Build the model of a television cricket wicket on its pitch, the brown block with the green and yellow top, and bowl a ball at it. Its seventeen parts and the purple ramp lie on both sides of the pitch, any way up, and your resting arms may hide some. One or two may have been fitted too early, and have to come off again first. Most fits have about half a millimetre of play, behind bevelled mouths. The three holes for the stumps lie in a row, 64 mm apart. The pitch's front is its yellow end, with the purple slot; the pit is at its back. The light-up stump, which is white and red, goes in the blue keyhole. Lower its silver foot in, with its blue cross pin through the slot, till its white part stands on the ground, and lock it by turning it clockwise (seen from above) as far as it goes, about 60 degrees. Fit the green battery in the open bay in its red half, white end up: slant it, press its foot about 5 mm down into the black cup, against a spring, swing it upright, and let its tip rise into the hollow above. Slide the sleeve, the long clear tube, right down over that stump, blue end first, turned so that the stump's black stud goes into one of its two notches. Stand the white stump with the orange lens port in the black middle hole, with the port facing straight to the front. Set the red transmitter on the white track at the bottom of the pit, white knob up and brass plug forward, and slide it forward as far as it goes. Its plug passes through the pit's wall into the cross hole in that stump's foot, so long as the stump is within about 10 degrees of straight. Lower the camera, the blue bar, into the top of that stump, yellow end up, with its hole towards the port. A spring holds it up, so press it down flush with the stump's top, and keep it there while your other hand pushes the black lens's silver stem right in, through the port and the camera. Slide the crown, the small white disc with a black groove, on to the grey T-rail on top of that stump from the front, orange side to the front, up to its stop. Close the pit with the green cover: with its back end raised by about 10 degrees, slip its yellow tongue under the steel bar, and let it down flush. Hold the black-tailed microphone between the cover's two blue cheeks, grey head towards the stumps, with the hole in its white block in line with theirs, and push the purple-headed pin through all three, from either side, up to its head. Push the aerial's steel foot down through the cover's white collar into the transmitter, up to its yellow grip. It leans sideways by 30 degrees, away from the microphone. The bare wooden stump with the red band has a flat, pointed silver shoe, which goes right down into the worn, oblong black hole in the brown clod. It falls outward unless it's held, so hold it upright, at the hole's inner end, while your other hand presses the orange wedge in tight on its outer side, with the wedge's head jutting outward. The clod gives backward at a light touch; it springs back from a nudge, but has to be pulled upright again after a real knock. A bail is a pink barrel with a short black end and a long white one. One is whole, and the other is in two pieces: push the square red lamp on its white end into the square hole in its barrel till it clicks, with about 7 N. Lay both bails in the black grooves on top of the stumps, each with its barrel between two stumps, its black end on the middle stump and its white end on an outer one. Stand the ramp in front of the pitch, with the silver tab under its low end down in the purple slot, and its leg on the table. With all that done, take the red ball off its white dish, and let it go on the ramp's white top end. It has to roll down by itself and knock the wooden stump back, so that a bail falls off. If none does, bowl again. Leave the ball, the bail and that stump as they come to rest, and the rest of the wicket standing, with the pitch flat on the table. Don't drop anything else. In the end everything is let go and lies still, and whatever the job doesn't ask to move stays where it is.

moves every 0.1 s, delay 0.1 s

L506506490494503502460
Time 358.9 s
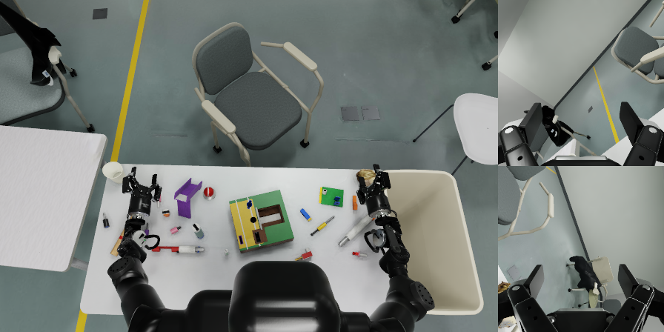C566 R604788380494513599532406514088e602750263 L398797383499499600437423499087e410755277

L512512479489506504460
L509517469486508506468
L507519468484508507487
L507516470484508507500
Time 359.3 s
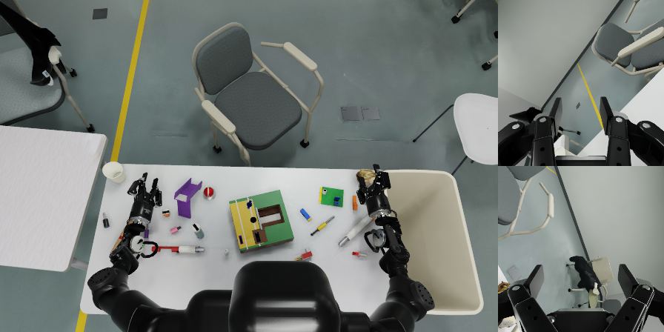C566 R604788380494513599532406514088e602750263 L404802375508515599442420516045e399751269

L505512472484508506500
L504510473484508506500
L503508474484508506500
L504506473484507506500
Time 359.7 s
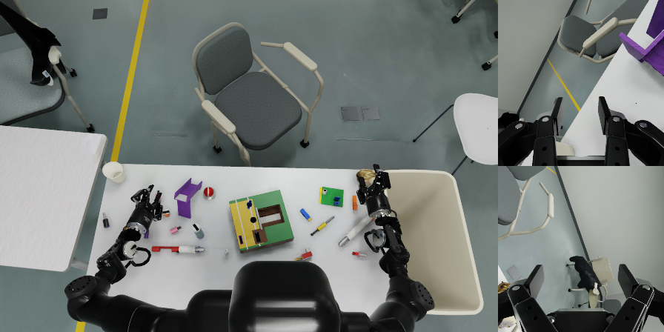C566 R604788380494513599532406514088e602750263 L408809363518541589453424545043e389740262

L504504473484507506500e486475490
L506504473484508505500
L506504473484508505500
L508503472483507505500
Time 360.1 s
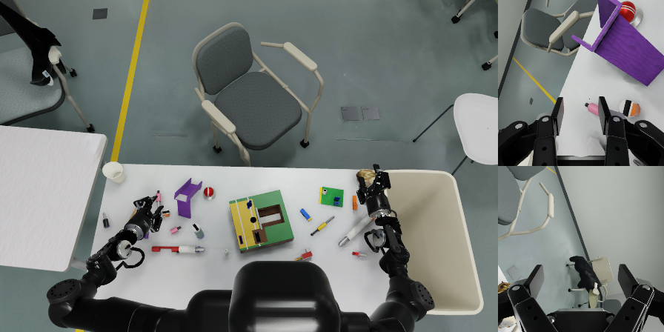C566 R604788380494513599532406514088e602750263 L411812351524563574465435567043e384730259

L510500473484507505500
L513502472485507504500
L515504471485507503500
L510502482491505502500
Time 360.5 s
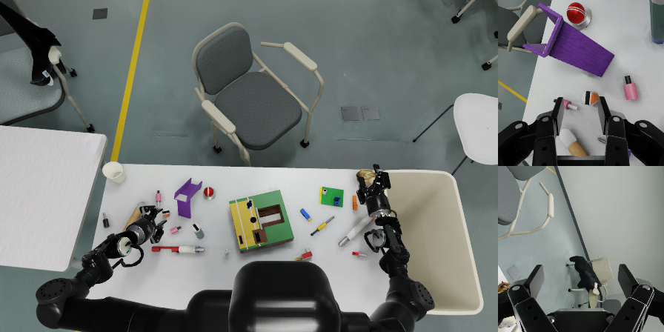C566 R604788380494513599532406514088e602750263 L416814340526578557475449582043e382724259

L511503483492504502500
L515508475487506503500
L515505480490505502500
L515506484491505502500
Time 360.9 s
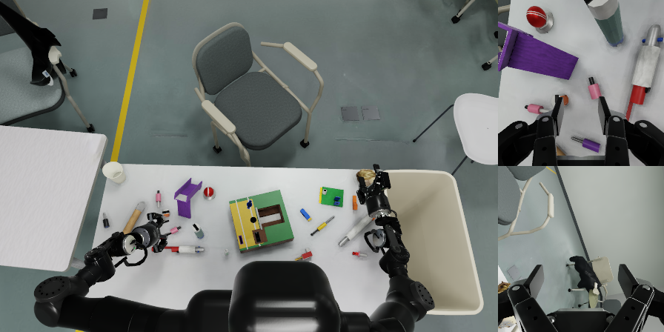C566 R604788380494513599532406514088e602750263 L421816331526587542482462591043e382722261

L519512476488506502500
L518509482491505501500
L516509486491505501500
L514511487490505501500
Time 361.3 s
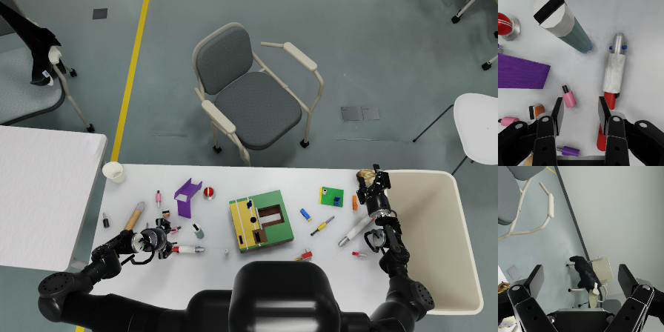C566 R604788380494513599532406514088e602750263 L427820322526593526490476596043e383724264

L514510490492504500500
L511507493494503500500e505499516
L508507494494503501500e505497518
L506503504497503501500
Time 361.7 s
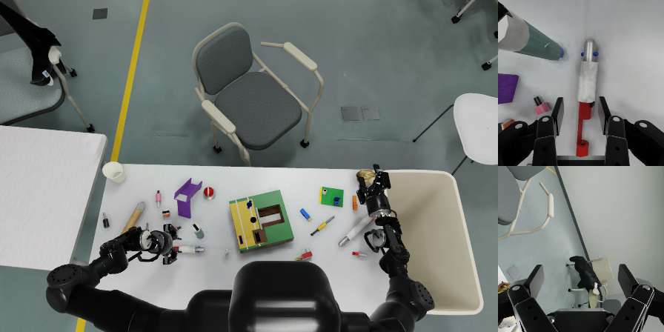C566 R604788380494513599532406514088e602750263 L431825316526596512495489599043e385726268

L506504501496503500500
L504506497496502500500
L504505499497502500500e505496514
L504505497496502501500e506494516
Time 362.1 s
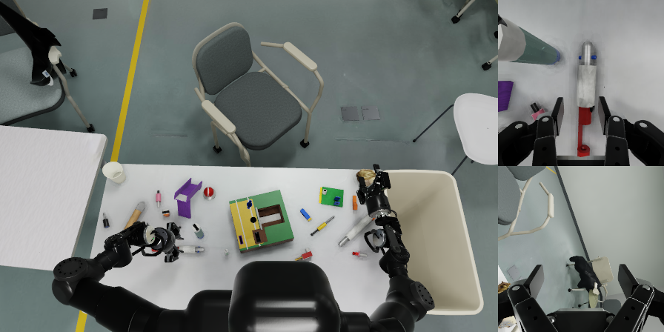C566 R604788380494513599532406514088e602750263 L432828313526597504498496600043e387727273

L504501506498502501500
L504502503
L503502499
Le502496505
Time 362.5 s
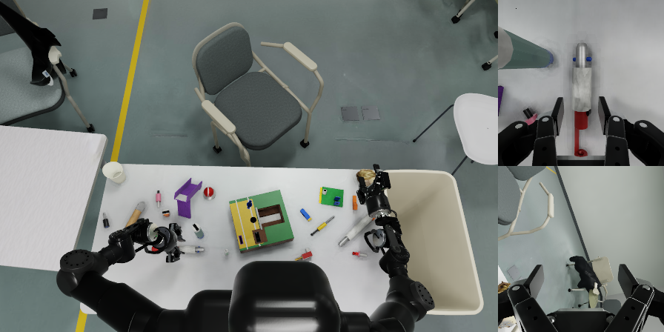C566 R604788380494513599532406514088e602750263 L433829315525597502500498600043e389726277

Le502496505
L501497504
L501498503
hold
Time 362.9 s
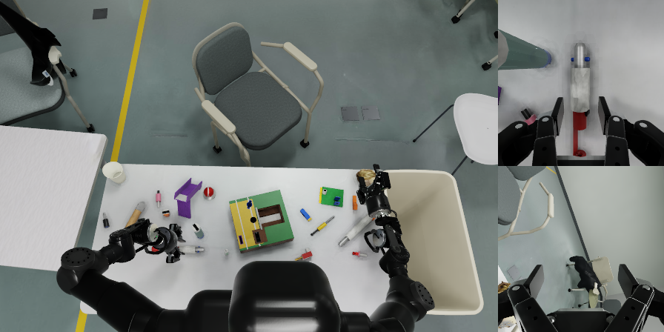C566 R604788380494513599532406514088e602750263 L434829314525597502500498600043e389725278

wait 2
L494507501
L488512501
L490511498
L498511497e505500509
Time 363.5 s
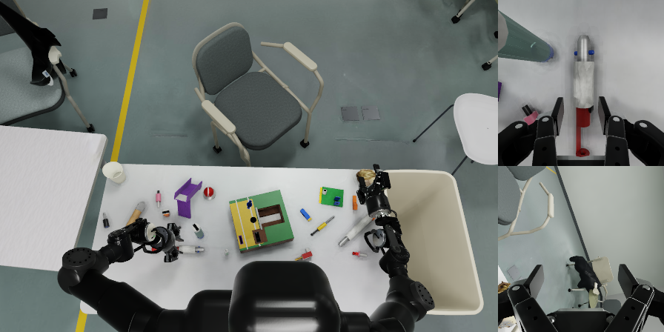C566 R604788380494513599532406514088e602750263 L431831315525597502500498600043e390726278

L502512498e507501512
L504508504
L504507503
L503507499
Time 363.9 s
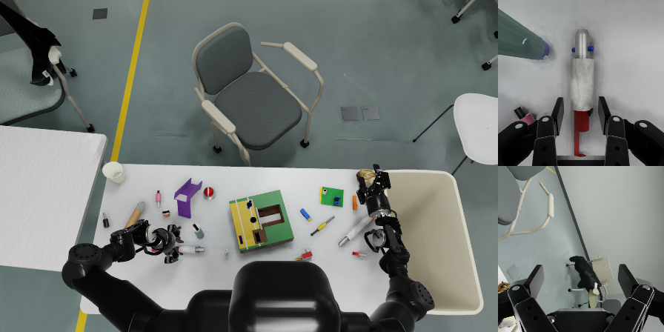C566 R604788380494513599532406514088e602750263 L431835315525597502500498600043e392726281

L502507498
L502507498e506500509
L502508498e507499510
L504505505
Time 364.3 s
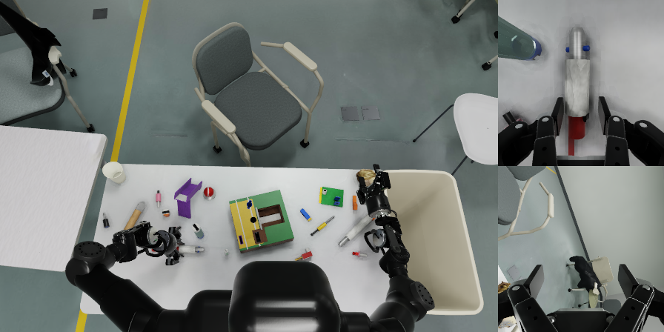C566 R604788380494513599532406514088e602750263 L431838314525597501500499600043e393727283

L503502503500501500460
L501501499499501500460
L500501499500500500470
L500501499500500500473
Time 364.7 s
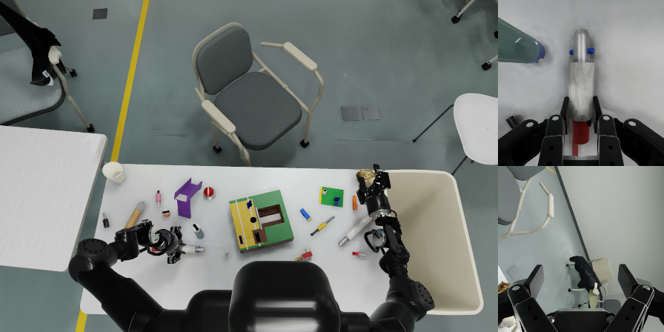C566 R604788380494513599532406514088e602750263 L432839315525597501501498600028e394727284

L500501499500500500473
L500501498500500500473
hold
hold
hold
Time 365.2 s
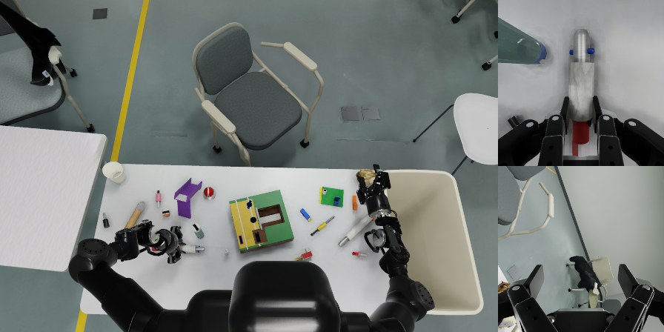C566 R604788380494513599532406514088e603749263 L432839315525597502500498600028e394727284

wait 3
R488497494496496498460 L500487499
R476493487493491496460 L500474499
R472489482492490495460 L499471503503505500490
R474489481492491494475 L499476504506510501490
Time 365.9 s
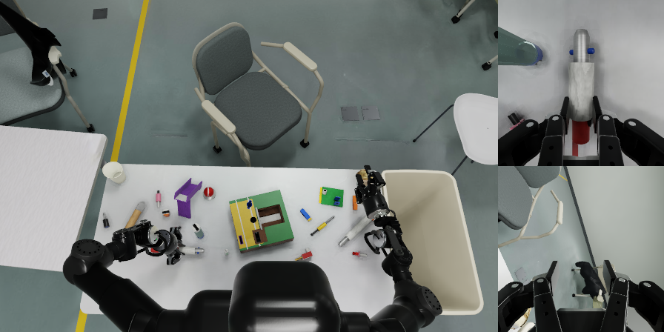C566 R596786376486521597526407525045e608747258 L432832313525597501504498600028e392723283

R475489483493491495487 L500481502506510501490
R475489483493491496500 L502480501506510501490e497479501
R474487482493490495500 L503479500507512502490e498478501
R477488484494491495500 L505478506508512501490
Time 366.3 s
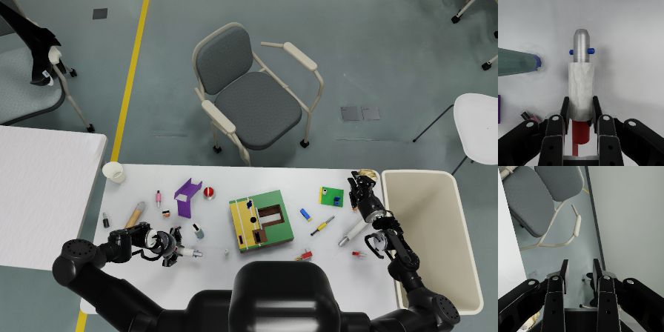C566 R585782369476531592517408536032e614742254 L433826311523597503518493598028e390716281

R478487485494491495500 L506479504507511502490
R475486483492490495500 L506479499507512502490
R477485485493491495500 L508479500506512502490
R476484485494491495500 L508479501506512502490
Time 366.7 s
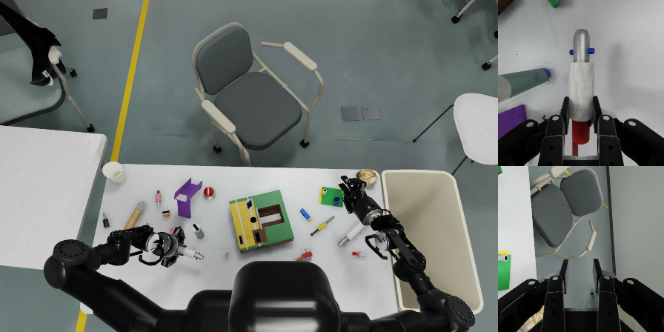C566 R574776362465544583504412548032e619734253 L436818310521597508537484591028e388710280

R474484484493489495500 L511477502507514502490
R478486488495491496500 L509481501506511502490e503483503
R478487488495491496500 L510482503506511503490e505483507
R473488485493489495500 L515478509507514503490
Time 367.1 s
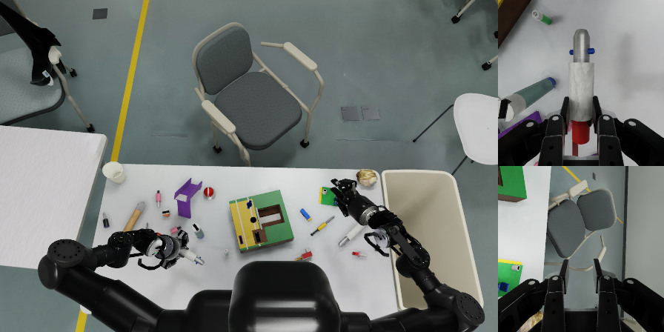C566 R565772356458553574494417555032e621729256 L438812309520597511551480584028e388705280

R477486489495491495500 L515481507506512502490
R476488489495491495500e501481517 L515484505505512502490
R472490486493489495500e500479521 L517483505506514503490
R478489490496491495500 L515485505505512503490e512484514
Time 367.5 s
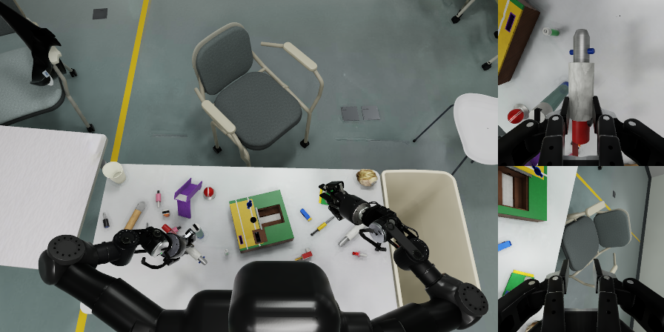C566 R553768349451564559477425562032e621723262 L445804310518597515568476569028e391701283

R476491490496491496500 L515486506505512503490e516481516
R470495486494489495500 L518484512507515503490
R471493489495490496500e493477525 L517486510506513502490
R472494491496491496500 L516489507504513503490
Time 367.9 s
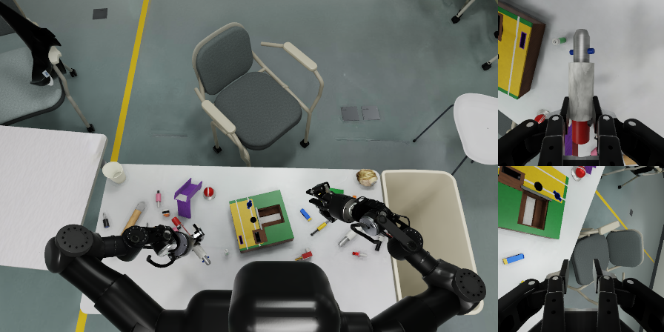C566 R542766344448572546464432564032e618717271 L450800312517597518580476555028e397695288

R471496490496490495500 L519488508504514503490e524480518
R471497490496490495500e485471527 L518489508504513503490e527477518
R471499491495490494500e480470529 L521487513506515503490
R469501491495488494500 L524488513506517504490
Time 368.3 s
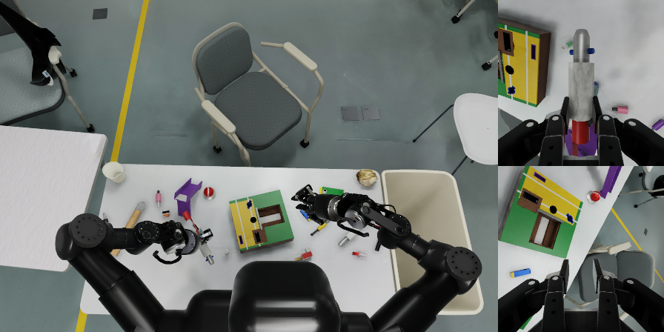C566 R532767339448578535453440564032e614708281 L456796313516597519588477541028e403690293

R475501494497490496500 L517491510504513503490
R479506496496489495500e474478522 L517493509504514503490e531481511
R478512495493487493500e464472526 L519494511505517505490e539478513
R484504500497491495500 L526491515506520505490
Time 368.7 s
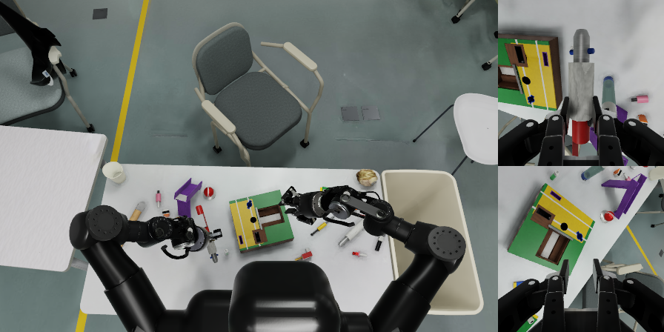C566 R523770336450584519439449561032e605699290 L463794316516597520596480521028e413685298

R493499502501497499500 L526494514505520505490
L524496513505520505490e539487507
Re494485501 L523497511505520505490e540486505
Re492481501 L523497512505521505490
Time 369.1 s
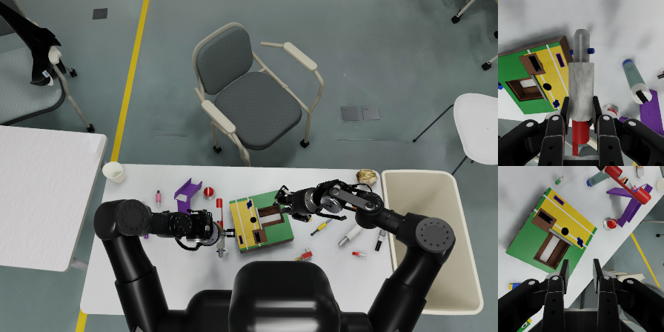C566 R520770336450585516435451558032e599695294 L473792321515596522599486493028e427681302

R500498501 L522499511504520505490
L522500509503520504490
L521501508503520504490
Re492486501 L519501507503520504490e524499501
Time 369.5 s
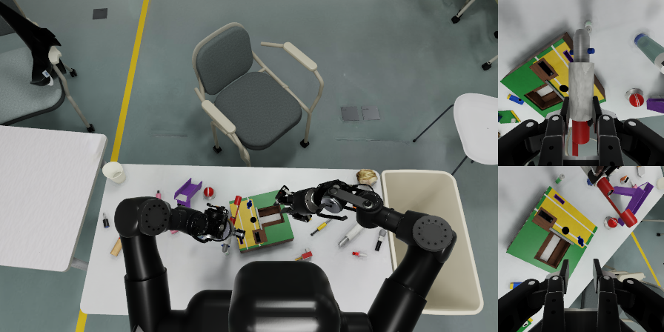C566 R520770336451585517435451558032e597690294 L481793324515597522593494464028e438680303

Re490483501 L519500506503520503490e521500500
R500498501 L518500505503520503490
L518500504502520503490
L517499503501519503490
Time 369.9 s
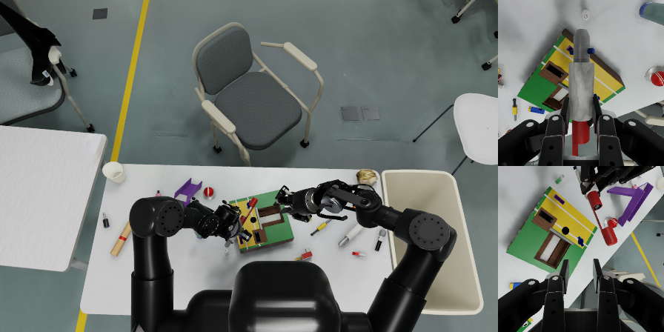C566 R520770336451585516435451558032e595686294 L488794326516597520579499439028e445680304

Re492489501 L515497503501516502490e501507503
Re490486501 L512497503501512501490e496508504
L507498503501508501490
L507497502501507501490
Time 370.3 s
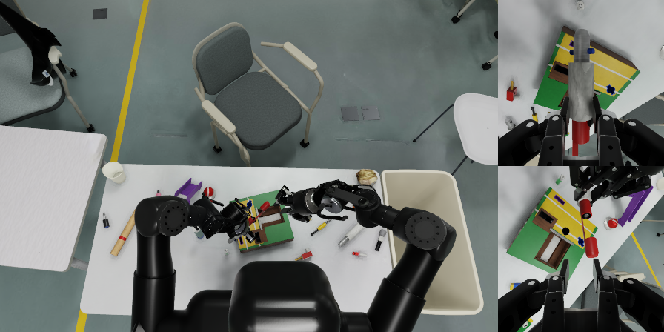C566 R520770336451585516435451558032e593683294 L493793326517597517564503423028e447682305

L509496501500508500490
Re493493500 L509495502500508500490e495506503
Re492491500 L508495503501507500490e493507504
L504498503501504500490
